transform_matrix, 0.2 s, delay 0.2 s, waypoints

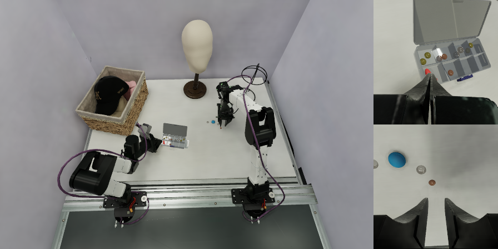R 385 -205 47, 8 -2 -100, -8 -100 2, 23. L 289 149 40, 74 -59 -32, -48 -80 36, 0. Camera -170 16 945, 53 -1 -85, -3 -100 0
right matrix: 0.993 -0.082 0.082 0.385 -0.080 -0.996 -0.025 -0.205 0.084 0.018 -0.996 0.047; gripper: 0.023
left matrix: 0.470 -0.478 0.742 0.289 0.116 -0.800 -0.589 0.149 0.875 0.362 -0.321 0.040; gripper: 0.000

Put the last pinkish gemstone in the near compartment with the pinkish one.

right matrix: 0.995 0.011 0.099 0.392 0.012 -1.000 -0.009 -0.200 0.099 0.010 -0.995 0.035; gripper: 0.024
left matrix: 0.534 -0.454 0.713 0.279 0.109 -0.799 -0.591 0.150 0.838 0.393 -0.378 0.025
